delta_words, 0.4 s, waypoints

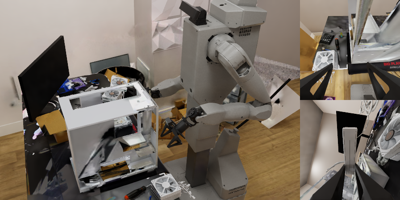R -163 1226 1944, -97 -25 -7, -26 95 17, 25. L 85 1149 1291, -74 61 -27, -34 1 94, 89. Camera 1378, 0 56 83, 100 0 0

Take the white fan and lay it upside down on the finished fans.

R right 64 up 41 near 61 tipaway 15 ccw 20 tipleft 17 close 25 L right 15 up 8 away 12 tipaway 2 cw 10 tipleft 4
